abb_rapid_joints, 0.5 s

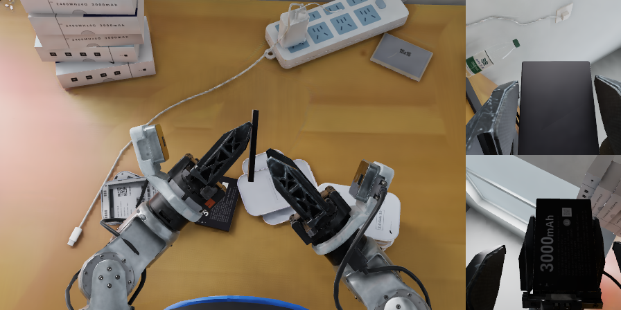R joints -8 -10 7 -4 79 25 33, 300 -25 177, 64 66 39, 52 0 -85, 72. L joints -16 0 9 -5 -69 44 -26, 330 7 187, 64 -67 37, -51 -1 86, 48. Camera 42 8 739, 42 2 -91, 4 -100 0
T_ROB_R: MoveAbsJ [-7.6,-9.6,7.1,-4.5,79.3,25.0,33.4], vmax, fine, tool0;
T_ROB_R: g_MoveTo 72.3;
T_ROB_L: MoveAbsJ [-16.1,0.2,8.8,-5.4,-69.0,43.5,-26.3], vmax, fine, tool0;
T_ROB_L: g_MoveTo 48.0;

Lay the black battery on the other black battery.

T_ROB_R: MoveAbsJ [-7.5,-9.3,7.7,-4.3,79.1,24.9,33.3], vmax, fine, tool0;
T_ROB_R: g_MoveTo 71.8;
T_ROB_L: MoveAbsJ [-16.1,-0.1,8.5,-5.8,-69.5,42.6,-26.8], vmax, fine, tool0;
T_ROB_L: g_MoveTo 34.1;
